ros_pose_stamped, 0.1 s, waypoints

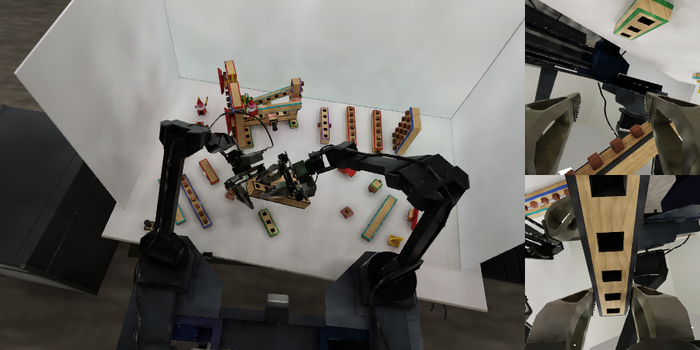R 200 56 228, -37 87 -33, -93 -32 18, 32. L 223 62 100, -76 -55 -34, 64 -71 -29, 61. Camera -197 31 996, 50 3 -87, 7 -100 1
right_pose: {position: {x: 0.1998, y: 0.0564, z: 0.2279}, orientation: {x: -0.631, y: 0.514, z: 0.513, w: 0.273}}
right_gripper: {position: 0.0319}
left_pose: {position: {x: 0.2228, y: 0.0625, z: 0.0997}, orientation: {x: 0.731, y: 0.368, z: -0.567, w: 0.090}}
left_gripper: {position: 0.0611}

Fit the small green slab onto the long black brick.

right_pose: {position: {x: 0.1859, y: 0.0534, z: 0.2139}, orientation: {x: -0.651, y: 0.514, z: 0.494, w: 0.259}}
right_gripper: {position: 0.0000}
left_pose: {position: {x: 0.2329, y: 0.0612, z: 0.0817}, orientation: {x: 0.763, y: 0.333, z: -0.545, w: 0.101}}
left_gripper: {position: 0.0613}
